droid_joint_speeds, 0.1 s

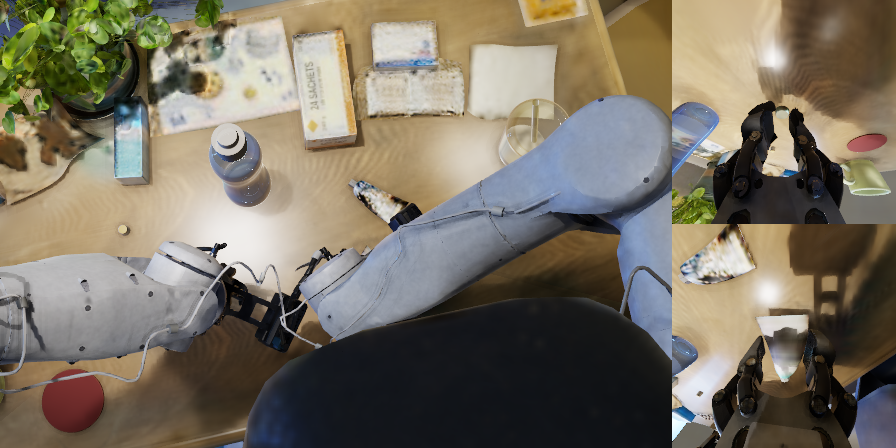R joints -3 -83 -38 -101 148 4 -68, 263 -40 34, 17 -15 -97, -90 -42 -9, 56. L joints -12 -61 52 -112 53 -22 -32, 276 163 57, 1 -6 -100, -80 60 -5, 17. Camera 187 20 1059, 16 -4 -99, -22 -97 0

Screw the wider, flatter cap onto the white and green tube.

[0.17, 0.39, -0.06, -0.43, -0.20, -0.39, 0.34, 0.62, -0.06, 0.07, -0.22, -0.11, -0.49, 0.14, -0.11, 0.98]
